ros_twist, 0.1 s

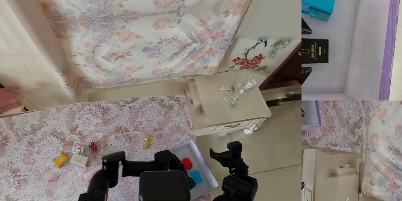R 348 -334 235, 77 22 -60, 25 -97 -4, 94. L 186 -155 31, -40 -25 -88, -55 84 1, 53. Camera 24 41 1359, 47 -1 -88, 0 -100 1

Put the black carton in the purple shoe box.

right_twist: {linear: {x: 0.000, y: 0.000, z: 0.000}, angular: {x: 0.00, y: 0.00, z: 0.00}}
right_gripper: {position: 0.094}
left_twist: {linear: {x: -0.002, y: -0.004, z: 0.008}, angular: {x: 0.00, y: 0.00, z: 0.00}}
left_gripper: {position: 0.054}
